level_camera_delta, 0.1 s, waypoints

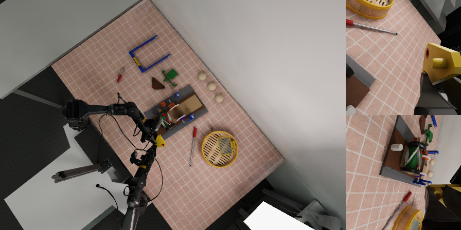R -102 1212 -1, 31 58 76, 28 -82 51, 20. L -90 1182 36, 48 57 -66, -31 -59 -74, 23. Camera 1400, 0 99 14, 100 0 0

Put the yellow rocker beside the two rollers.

R500500500500500500480 L507498500500497498501
